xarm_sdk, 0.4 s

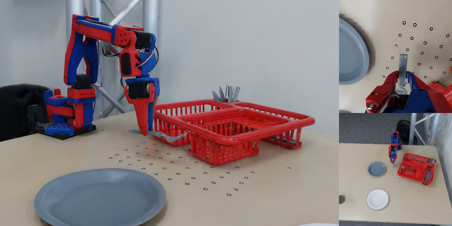R 232 -60 66, 16 -5 -99, -24 97 -9, 10. Camera 511 -480 219, -47 85 -23, 87 49 5
arm.set_servo_cartesian([232.2, -59.8, 65.5, -174.7, 8.2, -165.3])
arm.set_gripper_position(73)

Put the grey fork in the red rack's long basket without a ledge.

arm.set_servo_cartesian([234.3, -59.9, 73.3, -174.4, 8.8, -165.3])
arm.set_gripper_position(0)
